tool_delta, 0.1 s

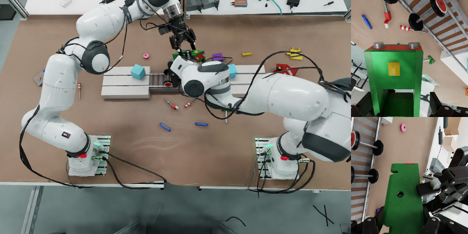R 53 853 627, 1 61 79, -20 -77 60, 61. L 48 864 679, 36 59 -72, 72 31 62, 88. Camera 1157, -2 93 36, 100 2 0

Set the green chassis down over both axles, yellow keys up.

R500500500500500500459 L497493508499501500500
